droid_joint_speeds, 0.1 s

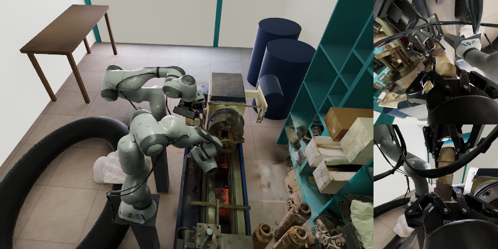R joints -2 2 30 -149 93 92 30, 234 122 617, -42 91 1, 91 42 0, 47. L joints 13 -62 -39 -145 -21 88 -78, 228 151 690, 0 23 -97, -95 31 8, 62. Camera 303 -902 1706, -6 69 -72, 100 9 0

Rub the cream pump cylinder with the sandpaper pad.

[0.02, 0.34, 0.00, 0.05, -0.02, 0.11, -0.24, 0.90, 0.00, 0.06, 0.00, 0.03, 0.02, -0.02, 0.00, 0.75]
